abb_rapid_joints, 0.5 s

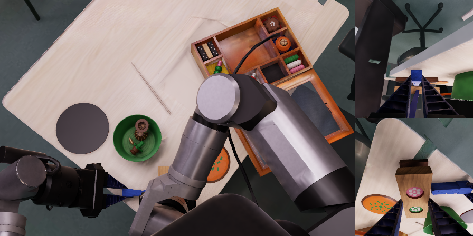R joints -86 -21 104 -116 -53 84 -111, 240 -53 43, 22 -15 -97, 56 83 0, 46. L joints -48 29 -44 -58 93 80 14, 300 37 19, -36 -55 -76, 84 -55 0, 20. Camera 136 -16 1105, 23 -14 -96, -54 -84 0
T_ROB_R: MoveAbsJ [-86.1,-21.3,104.0,-116.5,-52.7,84.4,-110.7], vmax, fine, tool0;
T_ROB_R: g_MoveTo 46.0;
T_ROB_L: MoveAbsJ [-47.6,29.2,-44.3,-58.2,92.6,80.3,13.7], vmax, fine, tool0;
T_ROB_L: g_MoveTo 19.8;

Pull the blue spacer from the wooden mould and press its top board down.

T_ROB_R: MoveAbsJ [-84.5,-20.3,105.5,-114.0,-51.0,83.0,-110.9], vmax, fine, tool0;
T_ROB_R: g_MoveTo 0.0;
T_ROB_L: MoveAbsJ [-45.5,34.7,-40.5,-62.7,94.7,78.2,7.3], vmax, fine, tool0;
T_ROB_L: g_MoveTo 0.0;
